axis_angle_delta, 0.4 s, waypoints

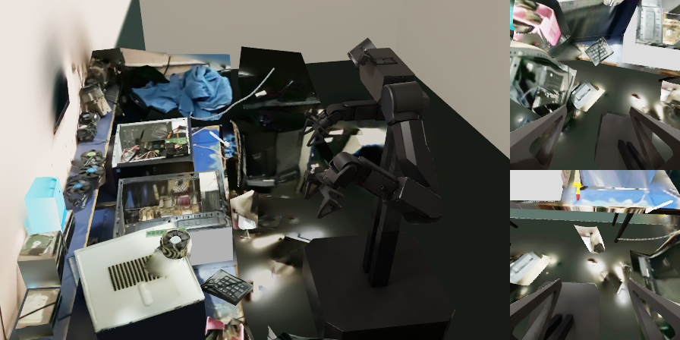R 326 -254 164, 70 4 -71, 5 -100 0, 99. L 452 421 322, 56 11 -82, 19 -98 0, 100. Base. Camera 791 1650 1324, -10 -82 -56, -99 12 0

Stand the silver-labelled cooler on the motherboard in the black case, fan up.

right position: 0.0 0.0 0.0
left position: 0.0 0.0 0.0; rotation: 0.21 -0.69 0.69 0.1
base: 2.1 -0.1 -0.1
